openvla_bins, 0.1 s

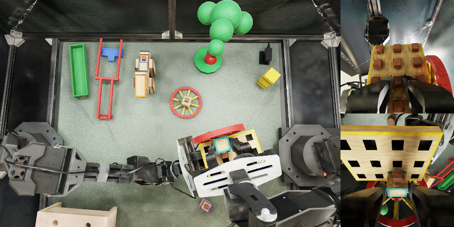R 111 68 512, -4 -35 94, -95 29 7, 31. L 123 108 557, 73 -32 -61, -29 -95 15, 12. Camera 861, 0 -15 -99

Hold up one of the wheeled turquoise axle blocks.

128 128 128 129 124 130 0 128 128 128 128 128 128 0
